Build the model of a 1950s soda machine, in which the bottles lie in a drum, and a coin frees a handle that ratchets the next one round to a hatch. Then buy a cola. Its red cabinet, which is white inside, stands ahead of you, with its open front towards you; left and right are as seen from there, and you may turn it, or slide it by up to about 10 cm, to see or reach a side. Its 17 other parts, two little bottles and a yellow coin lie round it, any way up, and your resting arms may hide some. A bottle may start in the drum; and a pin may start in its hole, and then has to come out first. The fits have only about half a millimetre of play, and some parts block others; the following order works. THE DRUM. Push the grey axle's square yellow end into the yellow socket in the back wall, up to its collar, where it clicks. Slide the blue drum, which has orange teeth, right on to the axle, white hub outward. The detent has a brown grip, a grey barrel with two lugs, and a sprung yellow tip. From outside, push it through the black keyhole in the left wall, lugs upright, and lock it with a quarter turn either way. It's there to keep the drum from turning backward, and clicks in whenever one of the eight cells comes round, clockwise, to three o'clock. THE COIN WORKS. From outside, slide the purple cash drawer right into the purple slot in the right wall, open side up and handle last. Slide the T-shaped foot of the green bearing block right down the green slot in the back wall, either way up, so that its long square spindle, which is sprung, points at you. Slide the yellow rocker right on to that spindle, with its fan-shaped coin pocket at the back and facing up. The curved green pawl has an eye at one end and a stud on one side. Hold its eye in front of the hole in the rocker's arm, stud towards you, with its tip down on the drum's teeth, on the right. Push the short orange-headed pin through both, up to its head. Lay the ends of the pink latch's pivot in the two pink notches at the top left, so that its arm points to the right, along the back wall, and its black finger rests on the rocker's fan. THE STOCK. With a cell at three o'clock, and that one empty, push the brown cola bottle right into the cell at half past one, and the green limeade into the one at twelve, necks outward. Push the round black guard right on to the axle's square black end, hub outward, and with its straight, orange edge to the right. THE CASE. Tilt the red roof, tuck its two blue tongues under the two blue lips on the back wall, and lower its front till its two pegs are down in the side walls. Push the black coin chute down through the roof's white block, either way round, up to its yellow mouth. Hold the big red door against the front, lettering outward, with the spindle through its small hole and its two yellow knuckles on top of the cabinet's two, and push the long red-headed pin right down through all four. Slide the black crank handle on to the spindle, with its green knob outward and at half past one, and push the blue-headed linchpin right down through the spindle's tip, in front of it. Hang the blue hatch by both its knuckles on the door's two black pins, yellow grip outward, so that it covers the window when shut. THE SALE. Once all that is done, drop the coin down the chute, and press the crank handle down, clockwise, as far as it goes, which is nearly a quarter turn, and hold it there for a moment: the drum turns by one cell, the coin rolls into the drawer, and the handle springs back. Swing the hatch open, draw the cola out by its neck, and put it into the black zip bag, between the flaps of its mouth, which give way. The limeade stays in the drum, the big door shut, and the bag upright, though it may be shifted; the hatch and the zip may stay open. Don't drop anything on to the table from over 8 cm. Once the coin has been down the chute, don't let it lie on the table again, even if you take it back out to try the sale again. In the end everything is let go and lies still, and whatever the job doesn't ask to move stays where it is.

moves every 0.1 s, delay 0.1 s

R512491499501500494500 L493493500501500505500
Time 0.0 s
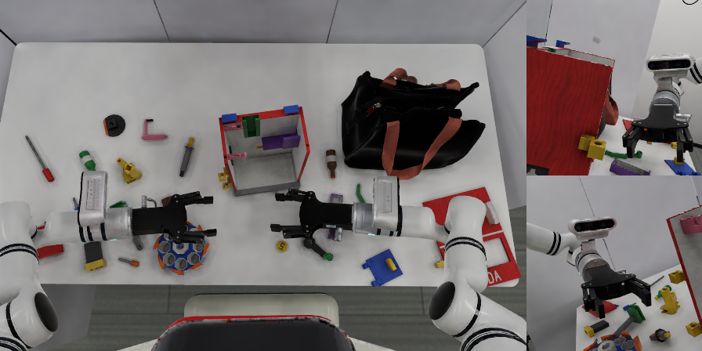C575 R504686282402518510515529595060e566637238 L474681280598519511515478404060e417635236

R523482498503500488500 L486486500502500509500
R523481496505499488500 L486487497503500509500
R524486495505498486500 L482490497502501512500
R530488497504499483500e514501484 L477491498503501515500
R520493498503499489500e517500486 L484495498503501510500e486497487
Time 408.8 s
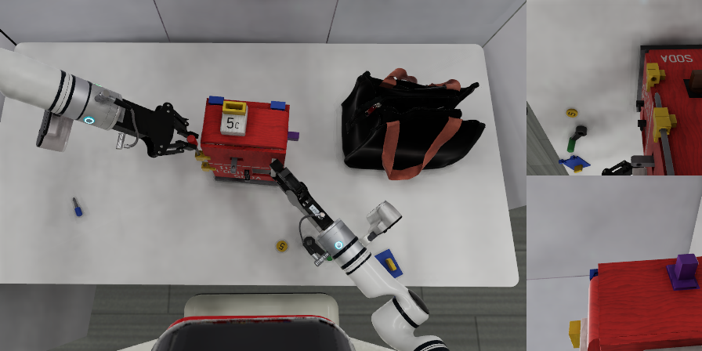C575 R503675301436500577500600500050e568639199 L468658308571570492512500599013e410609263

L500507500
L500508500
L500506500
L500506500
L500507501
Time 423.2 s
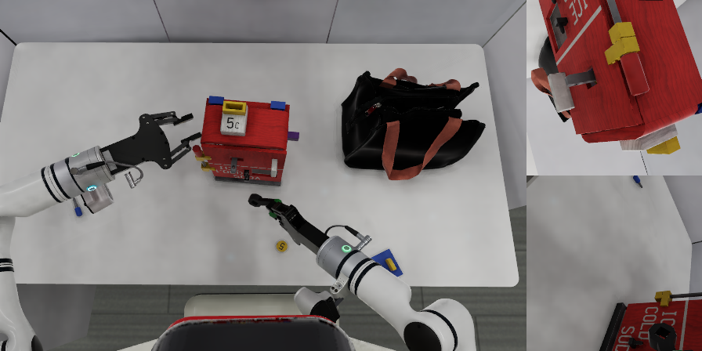C575 R502678283440556557468418547015e570633185 L471644310589509544460469587025e414637224

R485485510511489487490
R485485510510489488490
R486486509509490489490e507509531
R490490506506493492490e512505527
R492493504506494493490 Le492497498
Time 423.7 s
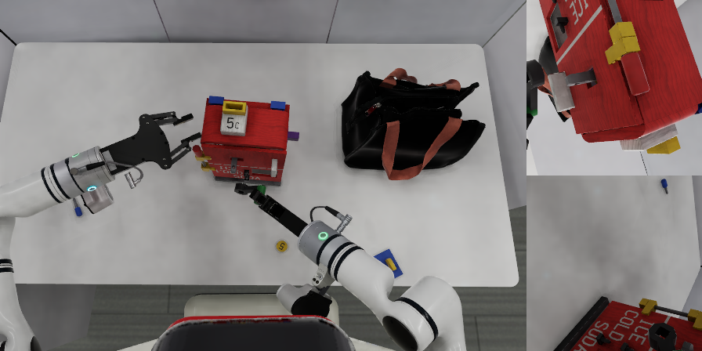C575 R495671288442559556443421524015e570638198 L471644310589509544460469587025e413637223

R494495503505495493490 Le492497498
R493493503504495495490e508502522
R494494504504496496490e513500524
R496496503504495495490
R498498502503497496490
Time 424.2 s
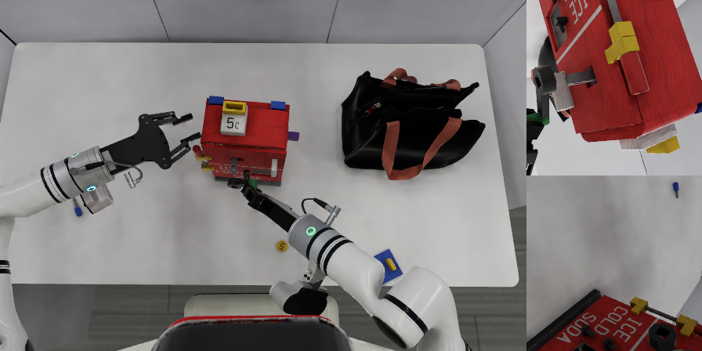C575 R492668290443560556434426513015e573639208 L471644310589509544460470586025e412636223

R497496502503497497490
R496496502502497496490e507499519
R496496502502497497490e509498520
R499498501502498498490 Le494497499
Le494497499
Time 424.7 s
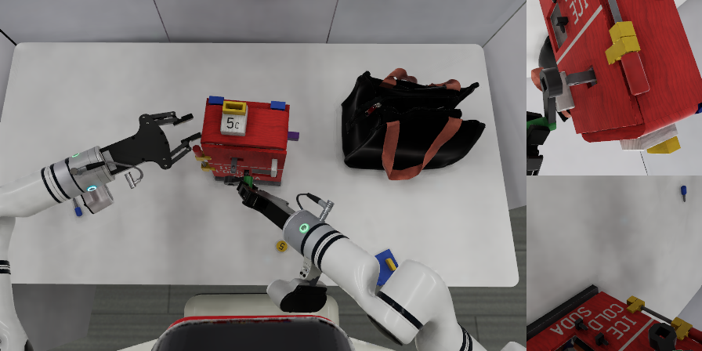C575 R490667291444561556430429508015e575639214 L471644310589509544460470587025e411636223

hold
hold
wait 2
R501500502501500498490
R501500502
hold
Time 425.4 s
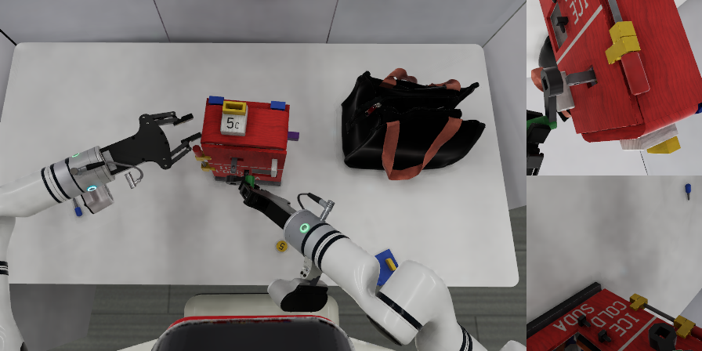C575 R491667291445562557429430507015e575639215 L471644310589509544460470587025e410635222

hold
hold
R499499501
R500499503
R500499504
R500500503e507497512
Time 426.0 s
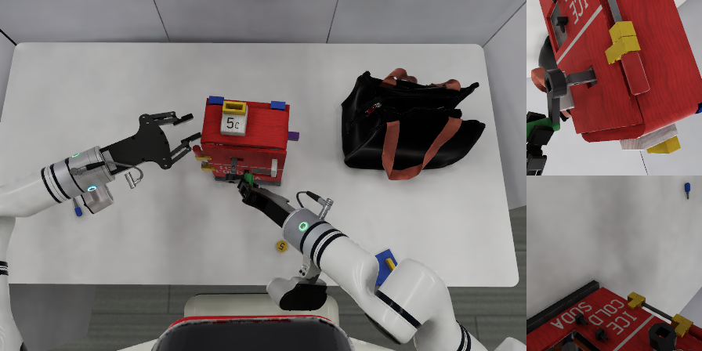C575 R490666292445561557429430506015e575639216 L471644310589509544460469587025e410635222

R501501503e508496514
R502502503501500498490
R501502503
R500501503e503498512
R500501504e506496514
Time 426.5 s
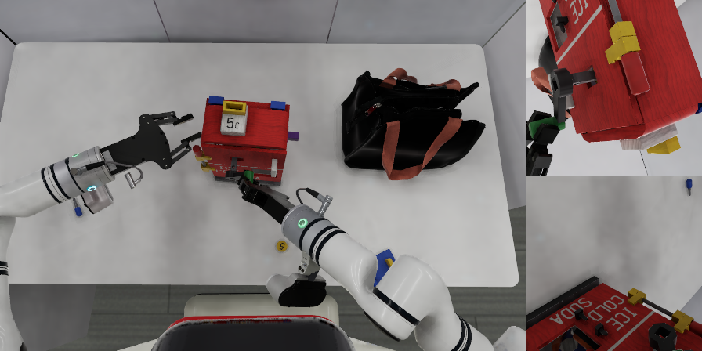C575 R490666293446562557428430507015e576638220 L471644310589509544460469587025e410635222

R502501504
R502500505
R501500507
R501500505e502497510
Re502498508
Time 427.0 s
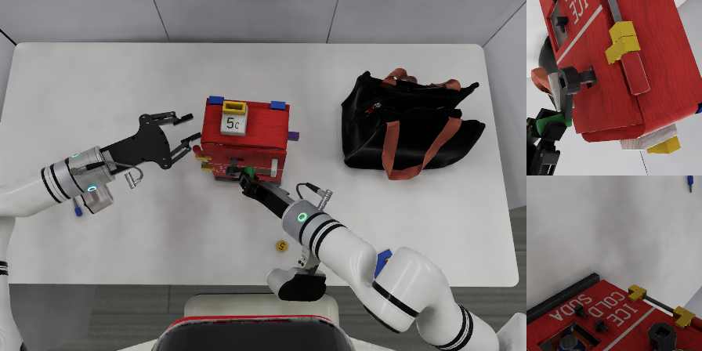C575 R491667295446562557428431507015e578637224 L471644310589509544460469587025e410635222

hold
hold
hold
R500500500500501499490
R500500499
R500500501
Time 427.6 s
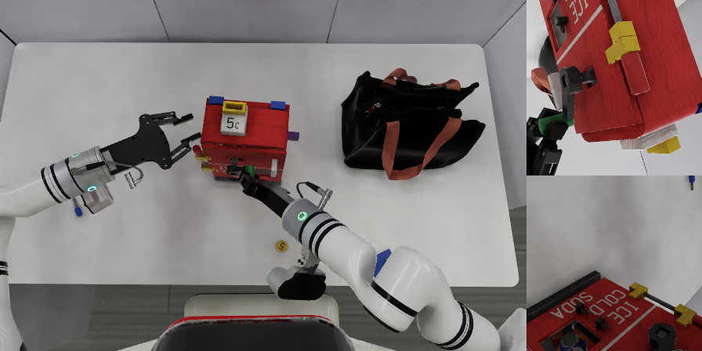C575 R491667295447562558428431507015e579637225 L471644310589509544460469587025e410635222

R500500504
R501500506e505495512
R501500507e506494513
R502501507
R502500507
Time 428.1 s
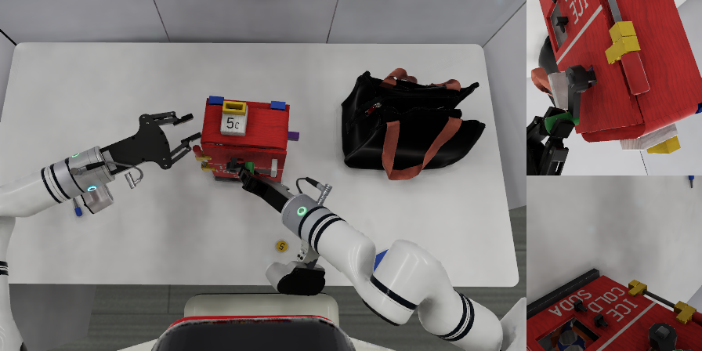C575 R491667297447562557428431507015e580635229 L471644310589509544460469587025e410635222

R502500506
R502500506
R501500505
R501500504
R501501503
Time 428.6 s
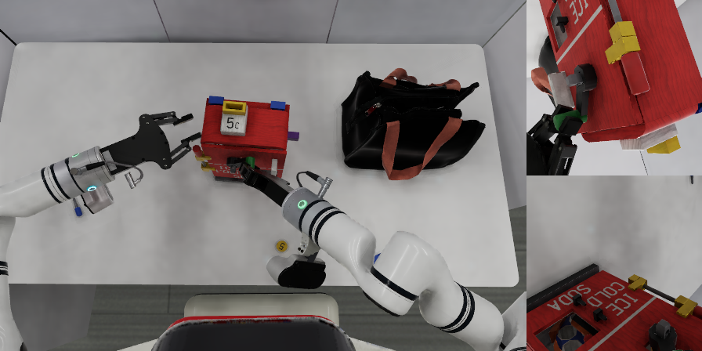C575 R491666299447562557428431507015e580635231 L471644310589509544460469587025e410635222

R501501502e503497505
R501500502e503497505
R500500500500500500490
hold
hold
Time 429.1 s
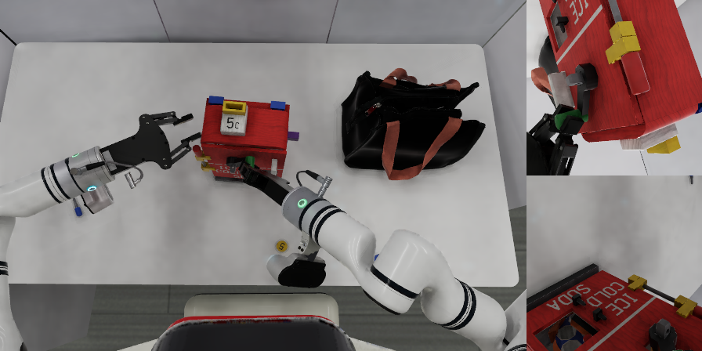C575 R491667300446562557428431507015e581634232 L471644310589509544460470587025e410635222

hold
R500500501500500500514
R500500500500500500515
R500500500500500499512
hold
hold
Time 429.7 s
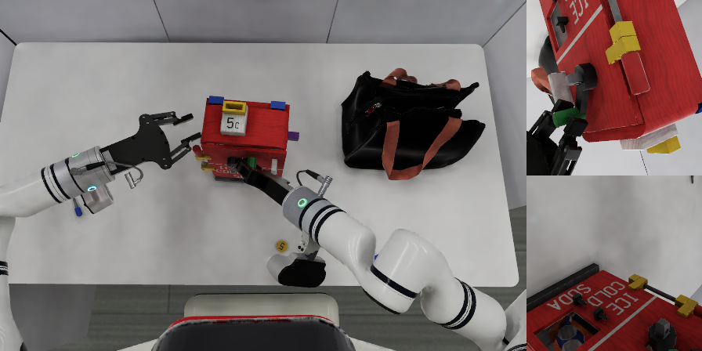C575 R491667300447563557428431508028e581634232 L471644310589509544460470587025e410635222

hold
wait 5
R505494495 L490509496501502508500
R510488489 L479518491503503515500
R514491489499499502500 L473523489504504519500
R516497490498499504500 L472524489503505519500
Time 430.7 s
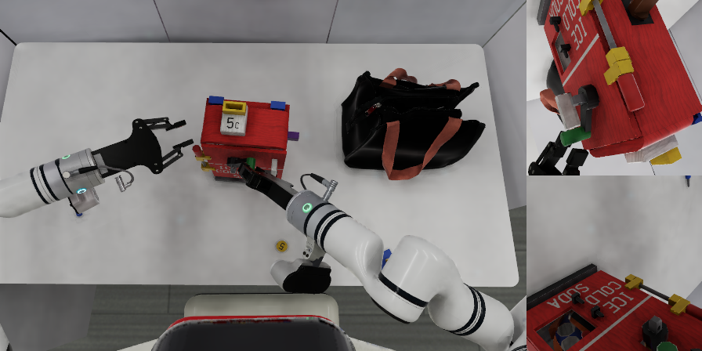C575 R493663297446562556428431507028e584632231 L466648308589519542467462587025e406633222

R525502489496497508500 L473522490503505519500
R531504485494495512500 L475521490502505518500
R531507491495497508500 L484515493501504512500
R527507494496498506500 L481516492501504513500
R522506493495497508500 L477520490502506516500
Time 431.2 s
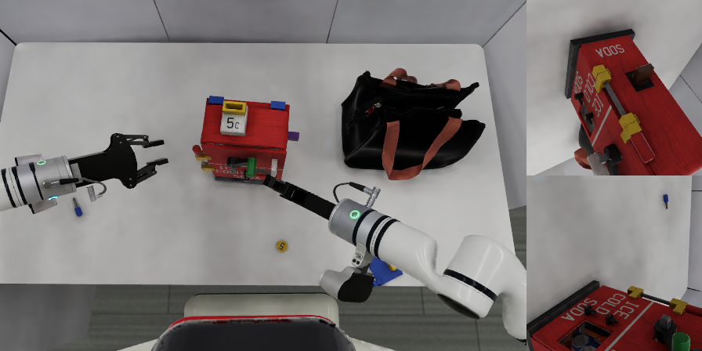C575 R503663291433556548439421507028e603618222 L455657303584541536486452587025e397627222

R518506497496499505500e521461511 L472522489503508518500
R511503503e508482507 L473523488502509518500
R502499502 L473522489501509518500
R502501501 L472522489501509518500
L472521490501509518500
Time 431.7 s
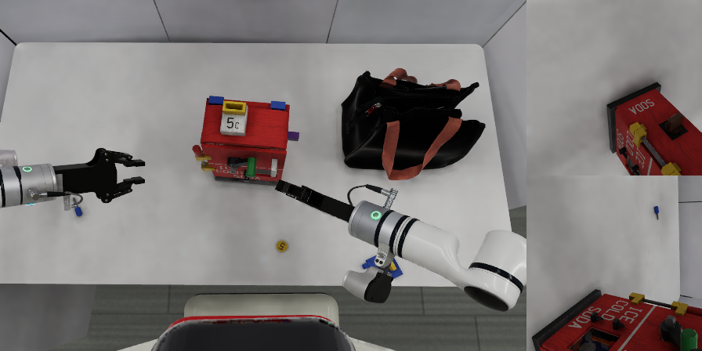C575 R508665289428554544444418509028e611605225 L442667297573563527514448585025e391621223

L472521489501510517500
L472521490501511517500
L471522489500511517500
L472521490499511516500
L472520490498511516500
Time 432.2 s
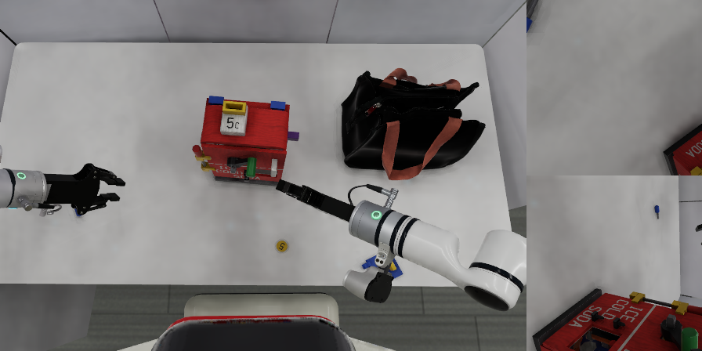C575 R508665290428554544444418509028e611605225 L429678291555582516544456578025e387615226

L472520490499512516500
L471520490499512516500
L471520490497512515500
L472519490497513515500
L473519491497512514500
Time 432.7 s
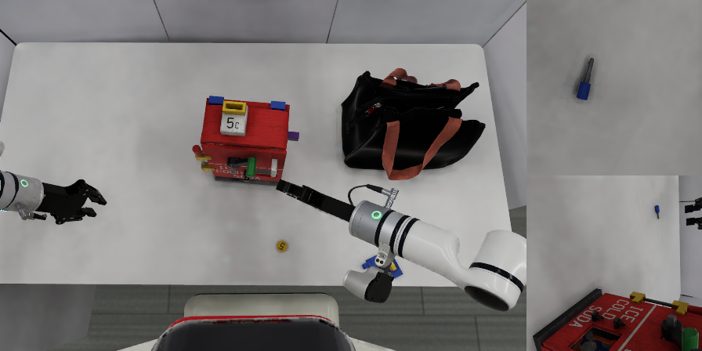C575 R508665290428554544444418510028e611605225 L416688286536593504567472568025e386612230

L475517492497511512500
L482511496498508509500
L486509497498506507500
L486509497498506507500
L487508497498505506500
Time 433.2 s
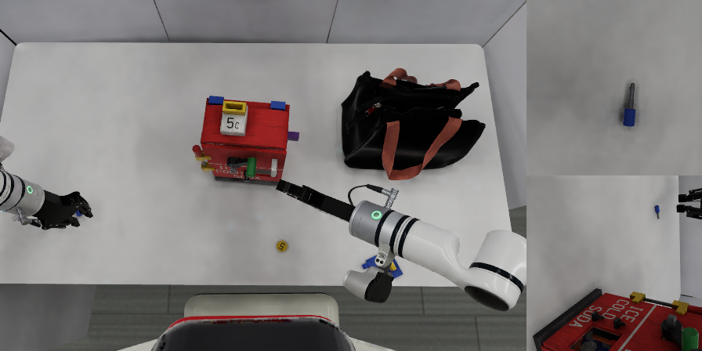C575 R508665290428554544444418510028e611605225 L405696281517598493582490556025e387611234

L491506498499505504500
L492505499499504504500
L494505499499503504500
L497503500e503505501
L496502500500502502500
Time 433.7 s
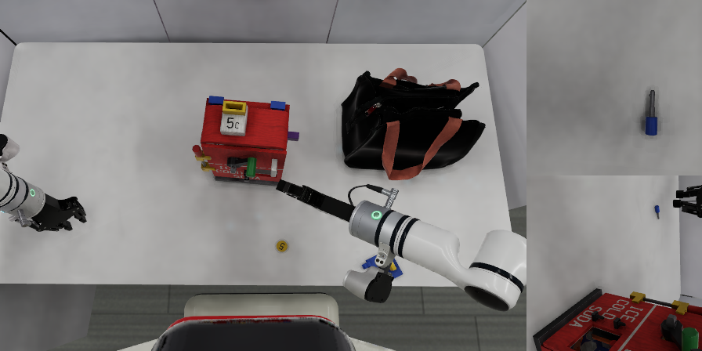C575 R508665290428554544444418510028e611605225 L401699280509599490587497550025e388611236

L495503499499502502500
L494504498499502502500
L495504499499502502500
L497502500
hold
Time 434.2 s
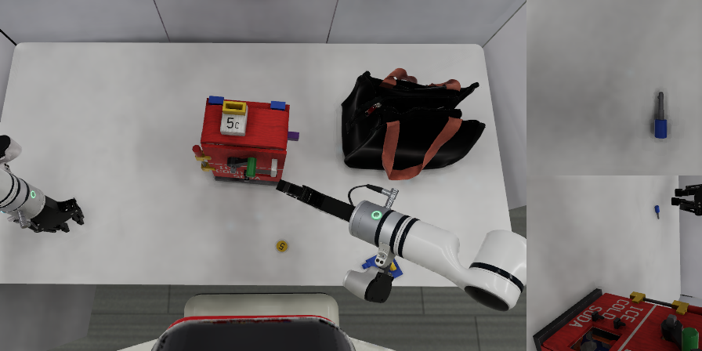C575 R508665290428554544444418510028e611605225 L399700279507599489588499547025e388612237

hold
hold
L495511509
L492519515
L494519516
L497516513
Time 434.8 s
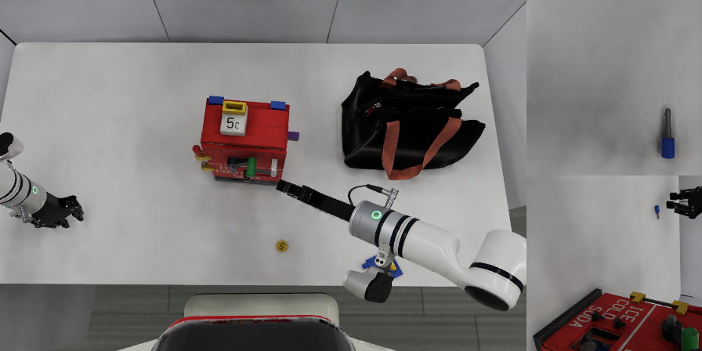C575 R508665290428554544444418510028e611605225 L397705282506599488588500547025e391613240

L497514510
L498512507
L499510506
L499508505501501501500
L499506503
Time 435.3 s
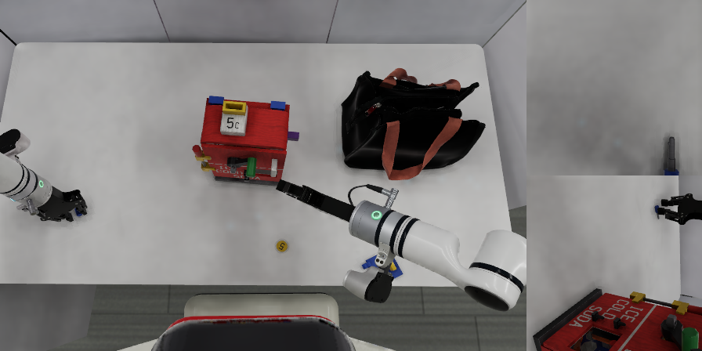C575 R508665290428554544444418510028e611605225 L395711286506599489588500547025e395614246

L500506500
L500507499
L500507499
L500505500
L500502500500500500492
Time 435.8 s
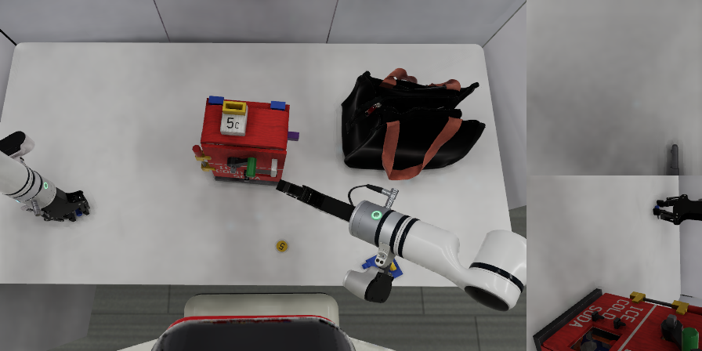C575 R508665290428554544444418510028e611605225 L395715286505599489588500547025e396615246

L500500500500500500492
L500500500500500500495
hold
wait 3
L500501500
L500501500500500500482
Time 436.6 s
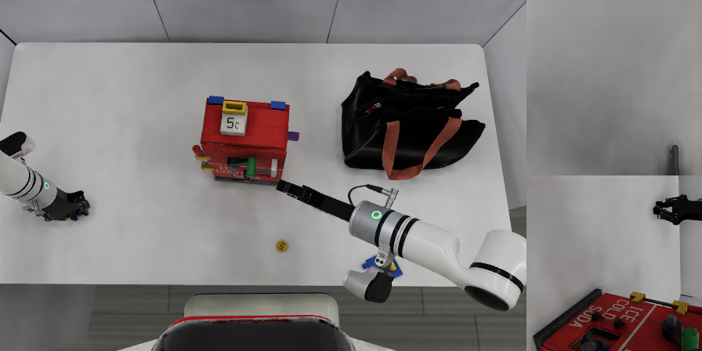C575 R508665290428554544444418510028e611605225 L395715286505599489588500547018e397615246

L500501500500500500482
L500500501500500500490
L500500500500500500490
L500500500500500500490
hold
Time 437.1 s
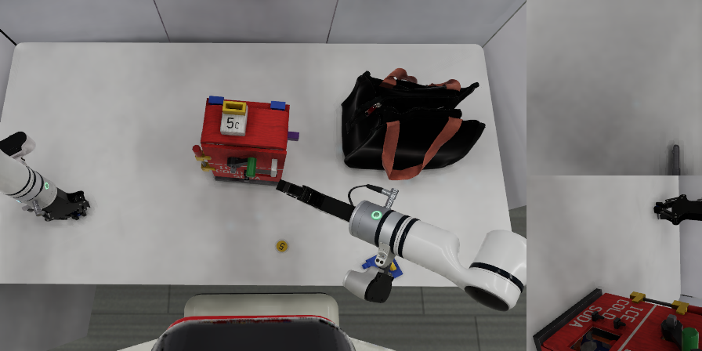C575 R508665290428554544444418510028e611605225 L395715287505599489588500547011e397615246

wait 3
R502498495498507503500 L500495500
R505497490496513507500 L500489500
R504496493494515510500 L508480502502495497490
R506496502494516510500 L516474503505490494490
R505495509495516510500 L521474502506488492490
R505496512495515510500 L521477500505487491490
